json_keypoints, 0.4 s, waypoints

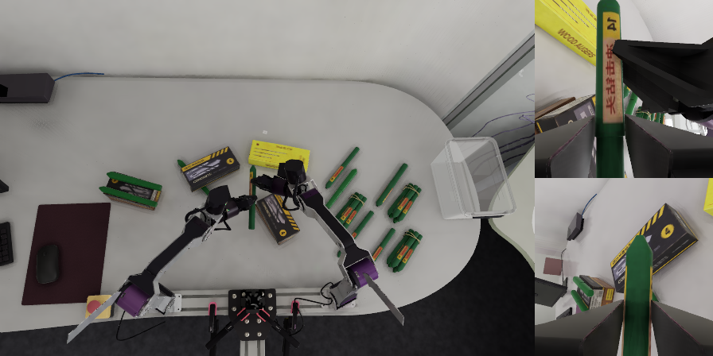R 377 -12 178, 35 75 -56, 3 -60 -80, 22. L 321 0 171, 47 -71 -52, -4 -61 79, 21. Camera -7 14 1301, 33 -6 -94, -2 -100 5
{"right": {"points": [335.4, -102.0, 244.9, 376.8, 1.0, 194.8, 378.0, -24.1, 161.5]}, "left": {"points": [264.5, 84.7, 233.5, 320.5, -12.8, 187.0, 322.0, 12.1, 154.6]}}

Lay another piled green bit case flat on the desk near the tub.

{"right": {"points": [336.5, -102.1, 243.6, 378.0, -6.0, 183.9, 378.5, -18.2, 168.1]}, "left": {"points": [263.3, 84.3, 233.6, 319.2, -18.7, 194.4, 321.5, 17.0, 147.8]}}
